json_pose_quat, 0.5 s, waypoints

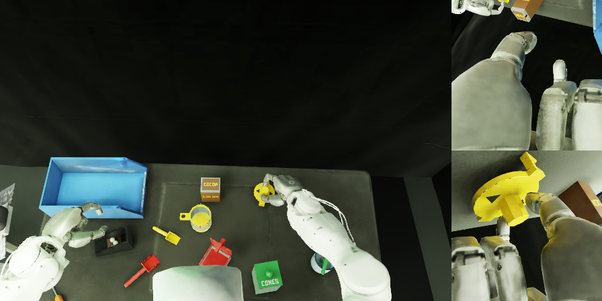R 583 -187 38, 14 48 -87, -97 26 -1, 31, tips -52 -75 196, -50 -113 195, -28 -80 96, -7 -84 89, 10 -90 78. L 395 310 255, 28 -58 -77, 90 43 0, 36, tips -46 71 196, -44 116 195, -26 77 97, -6 78 93, 13 85 83. Camera 68 -38 1311, 47 0 -88, 1 -100 1
{"right": {"position": [0.583, -0.187, 0.038], "rotation": [0.208, -0.589, 0.766, 0.154], "gripper": 0.031, "thumb": [-0.052, -0.075, 0.196], "index": [-0.050, -0.113, 0.195], "middle": [-0.028, -0.080, 0.096], "ring": [-0.007, -0.084, 0.089], "little": [0.010, -0.090, 0.078]}, "left": {"position": [0.395, 0.310, 0.255], "rotation": [0.288, 0.500, 0.796, -0.181], "gripper": 0.036, "thumb": [-0.046, 0.071, 0.196], "index": [-0.044, 0.116, 0.195], "middle": [-0.026, 0.077, 0.097], "ring": [-0.006, 0.078, 0.093], "little": [0.013, 0.085, 0.083]}}

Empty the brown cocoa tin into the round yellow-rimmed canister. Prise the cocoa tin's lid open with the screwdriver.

{"right": {"position": [0.578, -0.206, 0.081], "rotation": [0.207, -0.589, 0.766, 0.153], "gripper": 0.033}, "left": {"position": [0.395, 0.310, 0.254], "rotation": [0.287, 0.500, 0.796, -0.182], "gripper": 0.039, "thumb": [-0.045, 0.072, 0.196], "index": [-0.043, 0.115, 0.195]}}
